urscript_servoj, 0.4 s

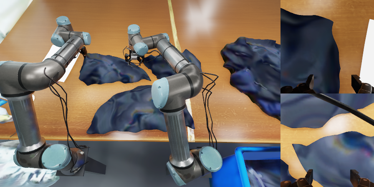R joints 111 -46 58 -101 -90 22, 681 15 142, 0 0 -100, 2 100 0, 74. L joints 86 -52 67 -105 -90 -3, 747 458 144, 0 0 -100, 2 100 0, 75. Camera -100 -21 1004, 51 -1 -86, 1 -100 1
servoj([1.9310, -0.8071, 1.0083, -1.7671, -1.5751, 0.3795]) # right
rq_move(39) # right
servoj([1.5035, -0.9038, 1.1720, -1.8346, -1.5746, -0.0498]) # left
rq_move(36) # left

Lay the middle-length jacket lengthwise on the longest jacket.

servoj([1.9316, -0.7946, 1.0570, -1.8283, -1.5751, 0.3891]) # right
rq_move(37) # right
servoj([1.5020, -0.8947, 1.2317, -1.9052, -1.5746, -0.0690]) # left
rq_move(37) # left
